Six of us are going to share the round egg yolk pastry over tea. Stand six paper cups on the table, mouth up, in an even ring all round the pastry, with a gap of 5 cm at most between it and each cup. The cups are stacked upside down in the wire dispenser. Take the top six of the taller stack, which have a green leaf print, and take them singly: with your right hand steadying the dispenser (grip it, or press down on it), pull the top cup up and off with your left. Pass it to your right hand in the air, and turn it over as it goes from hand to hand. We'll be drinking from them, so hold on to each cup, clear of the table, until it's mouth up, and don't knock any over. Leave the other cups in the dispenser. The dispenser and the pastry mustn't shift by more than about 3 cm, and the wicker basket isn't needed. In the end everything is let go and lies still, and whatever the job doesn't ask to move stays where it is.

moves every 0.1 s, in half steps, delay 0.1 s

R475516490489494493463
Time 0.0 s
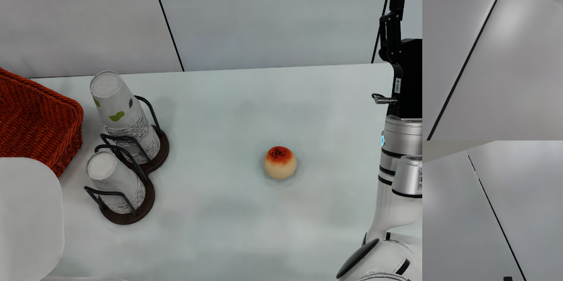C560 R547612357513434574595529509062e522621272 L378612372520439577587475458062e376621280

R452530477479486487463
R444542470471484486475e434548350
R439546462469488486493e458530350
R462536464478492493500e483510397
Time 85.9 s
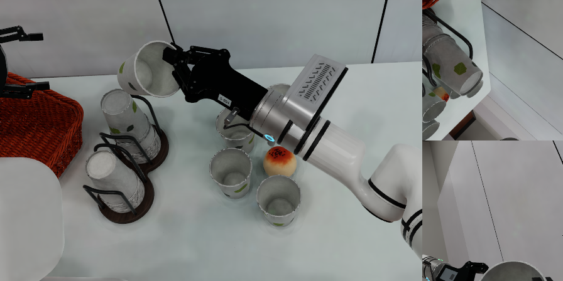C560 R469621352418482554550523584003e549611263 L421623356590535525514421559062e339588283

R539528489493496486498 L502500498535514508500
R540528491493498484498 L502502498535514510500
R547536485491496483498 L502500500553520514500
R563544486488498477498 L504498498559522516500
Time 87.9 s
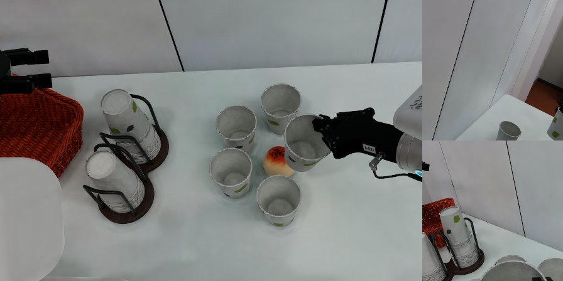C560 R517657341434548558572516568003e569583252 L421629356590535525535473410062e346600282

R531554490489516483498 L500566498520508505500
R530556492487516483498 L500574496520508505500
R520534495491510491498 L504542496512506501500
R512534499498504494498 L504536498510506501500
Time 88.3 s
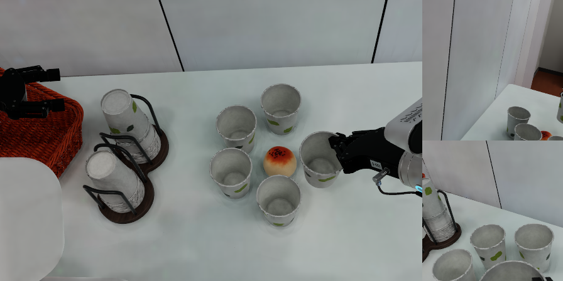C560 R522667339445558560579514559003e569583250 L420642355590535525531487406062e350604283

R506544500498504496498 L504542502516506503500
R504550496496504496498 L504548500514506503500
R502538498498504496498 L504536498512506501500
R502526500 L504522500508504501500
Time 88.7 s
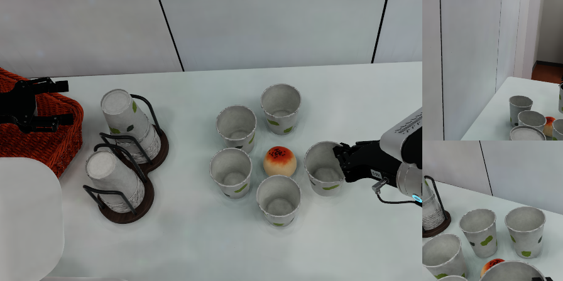C560 R524674339448560560581513557003e568586251 L419649355590535525528498404062e353606284

R500522498 L504518500
R502522498 L504516500
R498518498 L502514498
R498516500 L504510500
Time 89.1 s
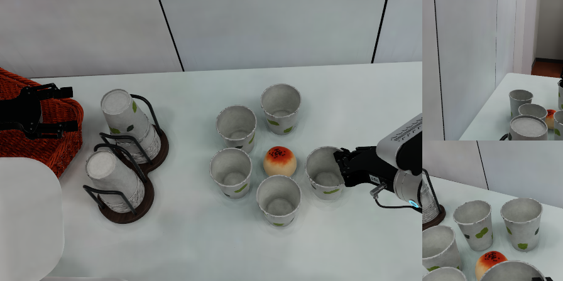C560 R524679339449561561582512556003e567589251 L419653355590535525527500404062e355607286

R498514500 L502512500
R498514500 L504512500
R496512500 L504510500
R498510500 L504506500
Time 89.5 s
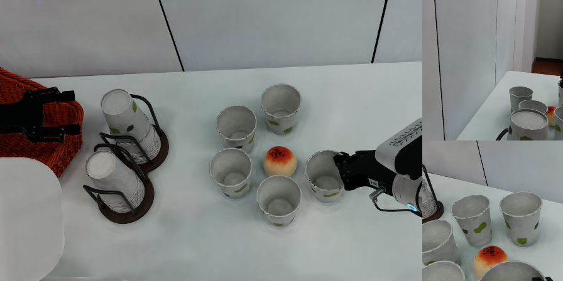C560 R524682339449561561582512556003e565592252 L419656355590535525527500404062e356607287

R498504500 L504504500
L504500500
hold
hold
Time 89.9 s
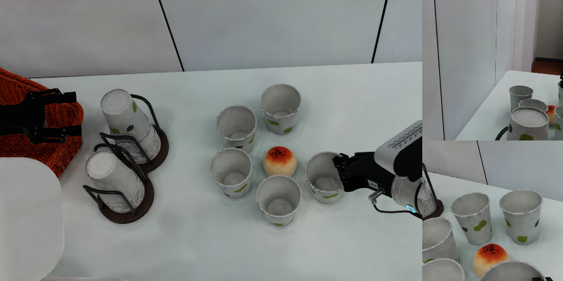C560 R524683339449561561582512556003e565592252 L420657355590535525526500404062e357607288

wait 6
R500500500500500500523
R500498500500500500523
R505472492500500500517
R513448485
R494448476504496502500
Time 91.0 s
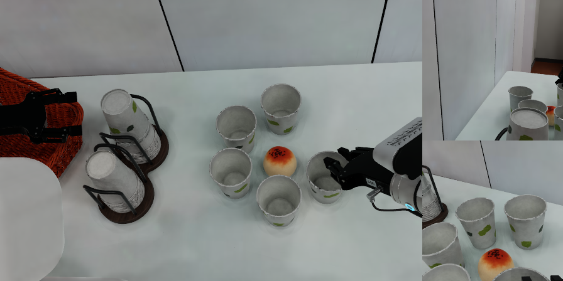C560 R523678338448560561581512557024e566591251 L420657355590535525526500404062e357607288

R470456472508492503500
R458468471506492506500
R454486479506494504500
R441502482506494504500
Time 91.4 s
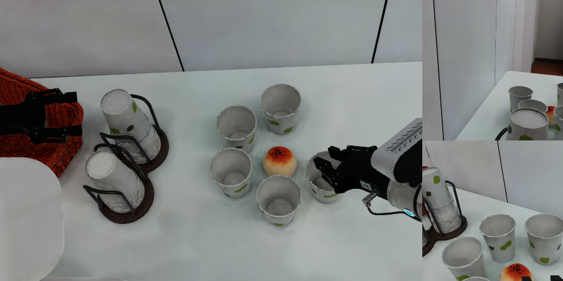C560 R517670334444556561578511562024e568587245 L420657355590535525526500404062e357607288

R427506481506494506500
R455504487504498504500
R455506487504496504500
R443506486506494504500
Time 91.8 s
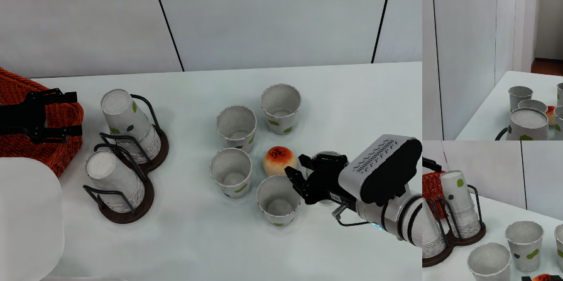C560 R506670331440552561575509565024e565591242 L420657355590535525526500404062e357607288

R423504481507492508500
R453504487504496506500
R455504489504498504500
R441504486506496504500
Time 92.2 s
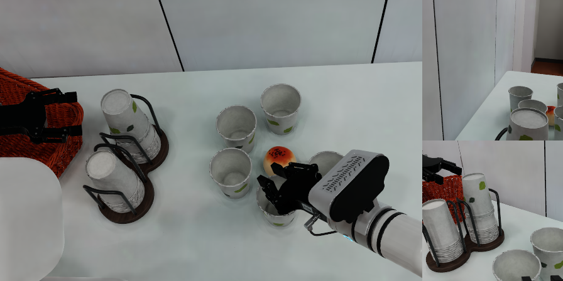C560 R494671329437547561572508569024e562598240 L420657355590535525526500404062e357607288

R423504481507492508500
R453504489504496506500
R455504489504496504500
R443506486506494504500
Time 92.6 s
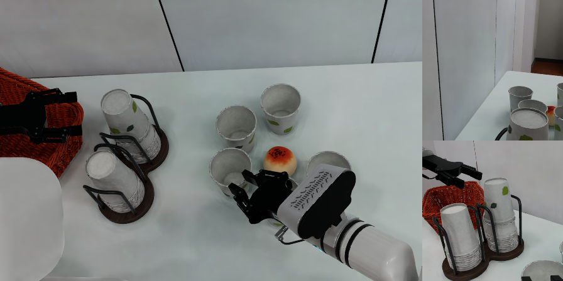C560 R483671326433542561569506572024e557603239 L420657355590535525526500404062e357607288

R425506481506492506500
R453504489502496504500
R455504489504496504500
R443506488506496504500e463532488
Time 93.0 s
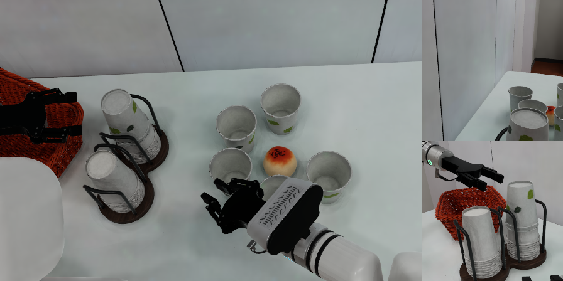C560 R472672324429539559566505575024e553608238 L420657355590535525526500404062e357607288

R423504481507494508500
R451502487504496506500
R453502487504496506500 L512506503
R441504486506494504500 L526510506
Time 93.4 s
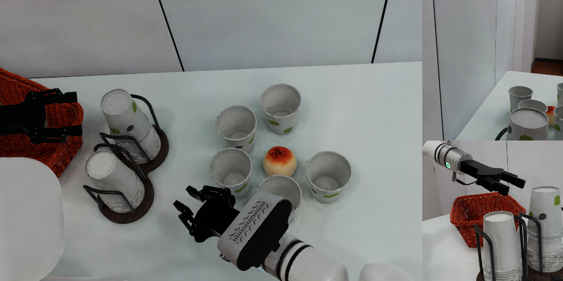C560 R461673321426534558563503578024e546614236 L420657355590535525526500404062e357607288

R423502483506492506500 L535512508
R451500491502496506500 L522508505
R454506503502496506500 L529508508
R451512509504496504500 L537508512
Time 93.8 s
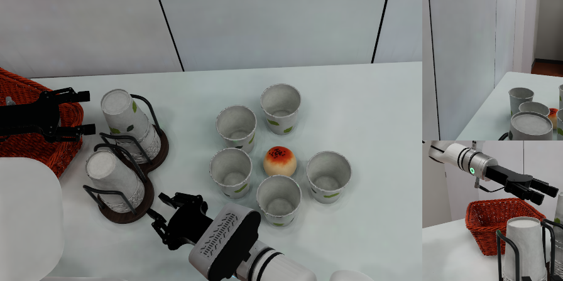C560 R450674319423530556559502580024e539618237 L425658357591534525527500404062e360609289

R443506512506494504500 L543508509
R453502509504496504500 L535506508
R470502506 L522506505
R476502508 L516504505
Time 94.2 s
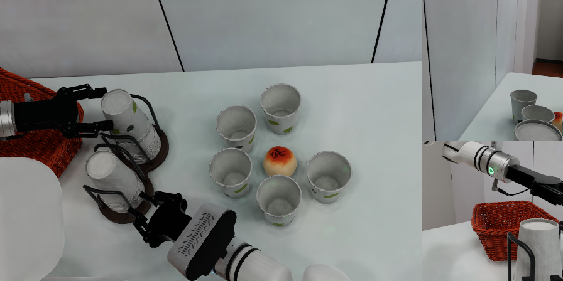C560 R441675321421526555557500582024e532622241 L432660358591534525527500404062e363610290

R481506511 L514502505
R483506511 L514502503
R485506509 L512502503
R488504507 L510502503
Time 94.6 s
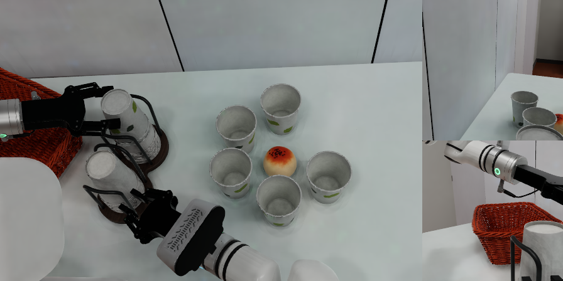C560 R437676324421526555557500582024e529623243 L435660359591534525527500404062e364610290

R488504507 L510502503
R488504507 L510502501
R488504507 L510502501
R492504505 L506502502
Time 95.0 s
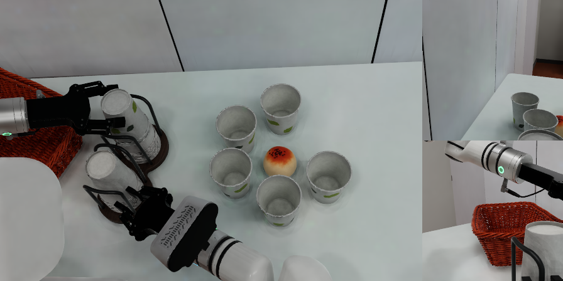C560 R435676325421526555557500582024e528624244 L437660360591534525527500404062e365611291

R496504502
hold
hold
hold
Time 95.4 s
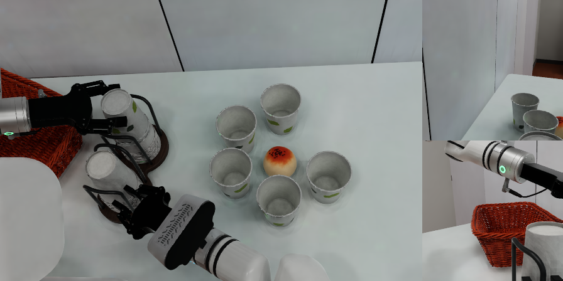C560 R435677325421526555557500582024e527624245 L437660360591534525526500404062e365611291

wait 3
R500500500500498500476 L502500500500500500460
R498500502500498500476 L502500500500500500460
R500500500500500500487 L502500500500500500460
R500500500500500500495 L500500500500500500460
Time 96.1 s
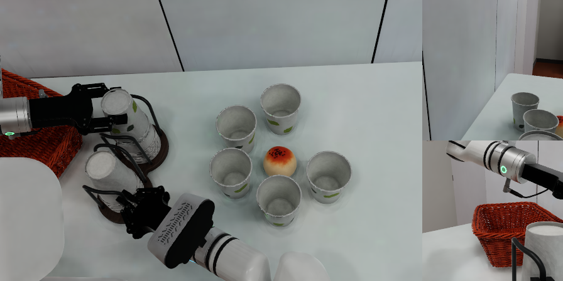C560 R434677326420526554556500583006e527624245 L437660360591534525527500404049e365611291

R500500500500500500495 L500500500500500500460
R500500500500500500495 L500500500500500500460
hold
L502474500
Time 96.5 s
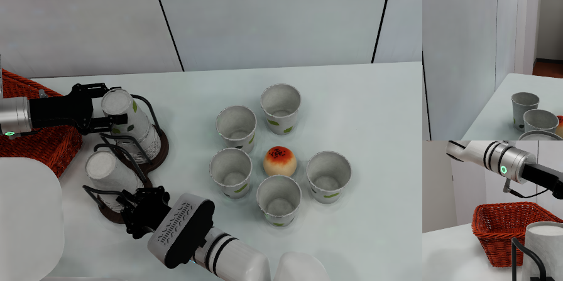C560 R434677325420526555557500582006e527624245 L437660360590535525527500404049e365611290

L502450500
L494418502
L490402501
L492386501
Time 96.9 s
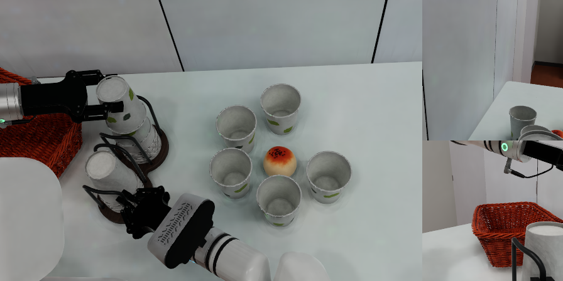C560 R434677325420526555557500582006e527624245 L439648360591534524526499404049e360609288

L490388501
L490434503
L492480503
L496502500
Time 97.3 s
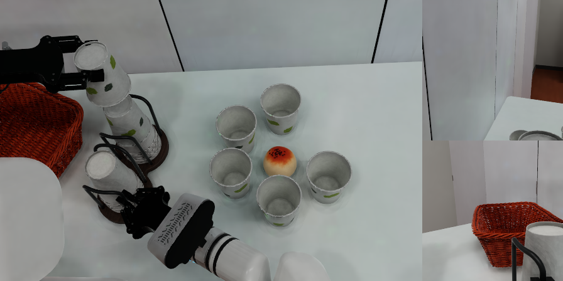C560 R434677325420526555557500582006e527624245 L438630360591534525526500404049e353604287

L498500500
hold
R502500498500500500528 L498500500476490494490
R504500498500500500528 L498502500449480485490
R525492484500500502521 L498498500431474481490
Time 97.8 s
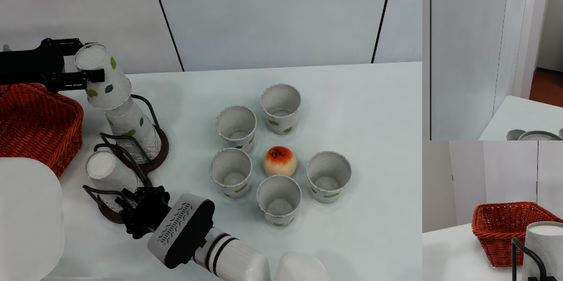C560 R434677325420526555557500582020e528624245 L438631360591534525531486406049e353604287

R546482471502500504505 L496500500420470477490
R555468480503502512500 L494498502429472481490
R550452501505502518500 L496498500439476484490
R543444509505502520500 L498498500445478486490
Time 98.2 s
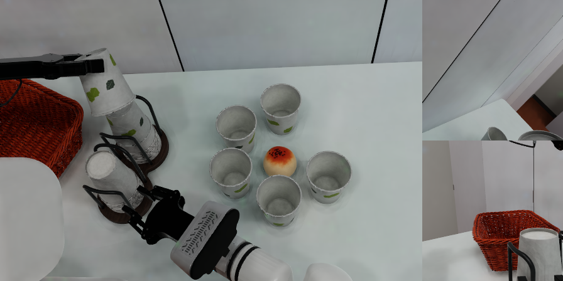C560 R442671322419520555557502582032e532622241 L438631360591534525542436435049e351602287

R531446518505502518500 L498498500447480486490
R522444531505502518500 L498498500447480486490
R518438537505502520500 L496496502447478486490
R512460523503500514500 L498496502467488490490
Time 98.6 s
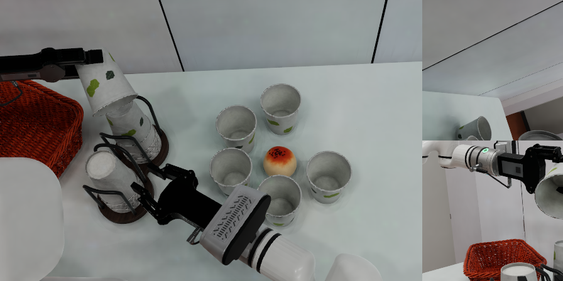C560 R448659327418507558558506581033e535621242 L438631360591534525540412474049e350600288

R512462523503500512500 L498498500467488490490
R514450531505500516500 L498500500453482487490
R519436539507502520500 L498498500447480486490
R509460521505500512500 L498496502467486492490
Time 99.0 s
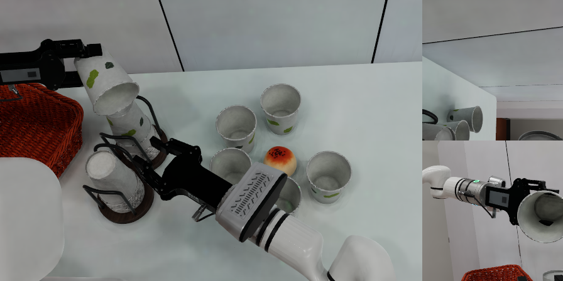C560 R452650334419496558558510581033e535621245 L438631360591534525533406507049e349599288

R507458522505500514500 L498496502467488492490
R514448531505500518500 L498496500453482487490
R517436539505502520500 L498500500447480486490
R507458522503500512500 L498498500467488490490
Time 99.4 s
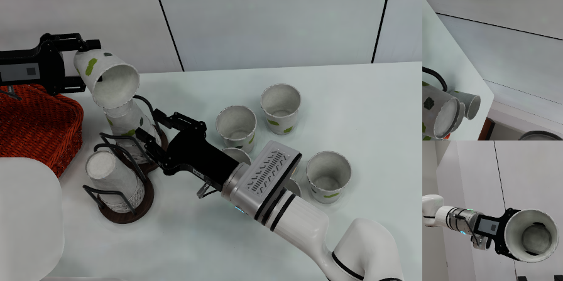C560 R455640339420485559557513581033e535622250 L438631360591534525523411540049e348597288

R507460522503500512500 L498496502467486490490
R514448531505500516500 L498496502453480487490
R519436539507502520500 L498498500447480486490
R508458524505500514500 L498498500467488490490
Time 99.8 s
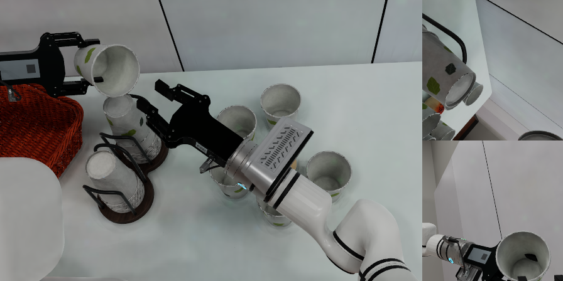C560 R458629346423474559556517581033e534622255 L438631359591534525507431572049e347595289

R490468529503500514500 L498496502490496497490
R480470537503500514500
R476464538505500514500
R480470529505500512500
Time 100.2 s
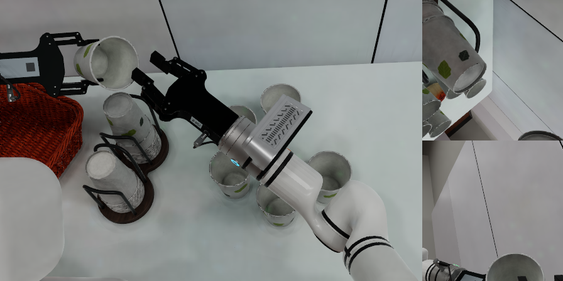C560 R456624352426467559556519581033e530622260 L438631360591534525505434575049e346594289

R489482517503500508500e494496528
R485492511e498494524
R485500513
R483502513
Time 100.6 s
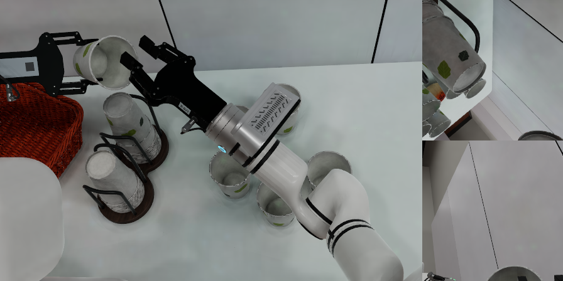C560 R453621356428463558555521581033e528622266 L438631360591534525504434575049e346594289

R485500511
R489498509
R488498507
R488498507
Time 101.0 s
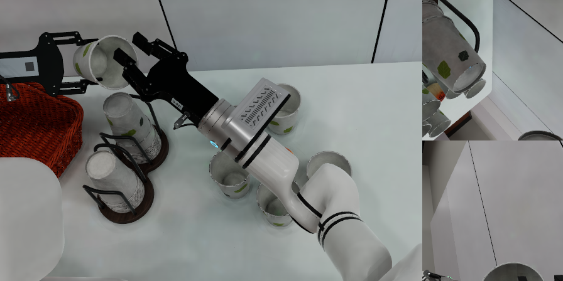C560 R451621358428463558555521581033e525622269 L437631360591534525504434575049e346594289

R489498509
R492500507e501494516
R496498502e505494512
hold
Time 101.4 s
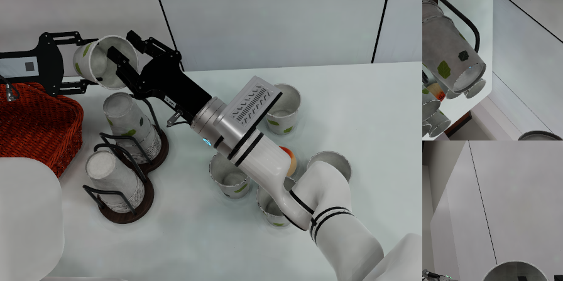C560 R449621359428463558555521581033e524621271 L437631360591534525504434575049e346594289

hold
hold
hold
R500500502500500500467
R502502504500500500467
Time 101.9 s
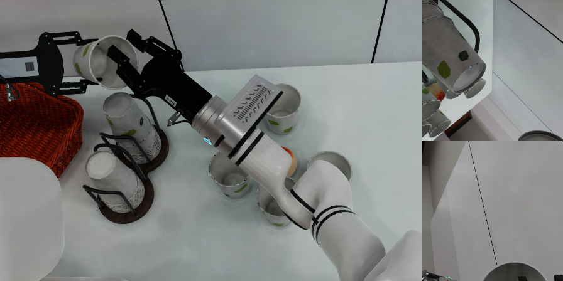C560 R449621359428463558555521581027e525621271 L437631360591534525504434575049e346594289

R502502504500500500480
hold
hold
hold
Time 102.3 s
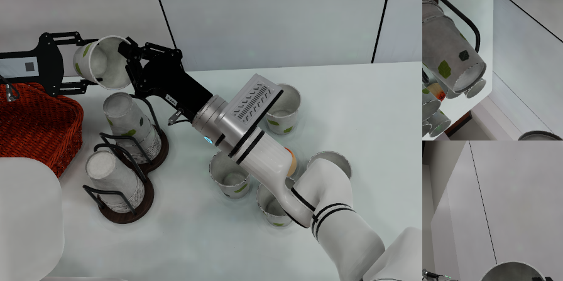C560 R449621360427463558555520581003e525621272 L437631360591534525504434575049e346594289

R502500500 L498500500502500500514
R502498500 L498500500500500500514
R521490491498500498498 L471490492500500500512
R539484481498498496498 L445480484
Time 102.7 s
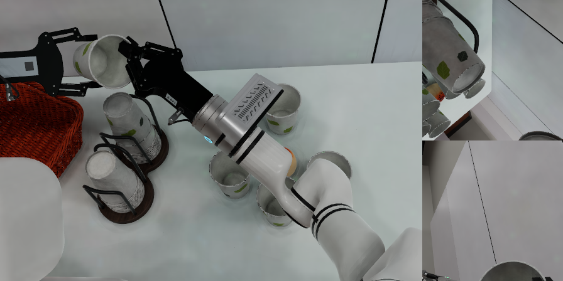C560 R449620359427463558554521581003e526620271 L437630360591534525504434575061e346594289

R541494485 L445484486
R549508489493496488498 L451486485
R559512486487490483498 L449484483
R576516491485492479498 L445482486
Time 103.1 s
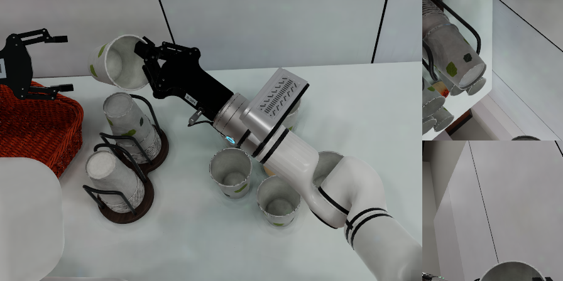C560 R458619356424468557552522582003e536618267 L427626357591534525505433574062e341591285

R570530495487494479498 L463492488
R566540502487494479498 L480500493
R562544504486494477498 L486502495
R538524501493496484498 L490500497
